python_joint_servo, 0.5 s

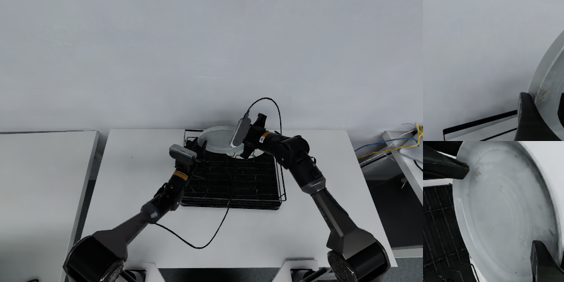R joints 25 96 -95 9 43 -54, 437 -68 309, 64 41 -65, 76 -39 51, 10. L joints -32 95 -48 -10 -41 6, 426 65 252, 91 -42 -3, -42 -91 2, 28. Camera 57 39 909, 50 -2 -87, 0 -100 2
right.servo_j([0.431, 1.677, -1.660, 0.149, 0.759, -0.936])
right.gripper.move(0.010)
left.servo_j([-0.555, 1.655, -0.838, -0.183, -0.722, 0.101])
left.gripper.move(0.028)

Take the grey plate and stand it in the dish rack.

right.servo_j([0.430, 1.675, -1.659, 0.151, 0.769, -0.943])
right.gripper.move(0.000)
left.servo_j([-0.547, 1.658, -0.835, -0.182, -0.723, 0.112])
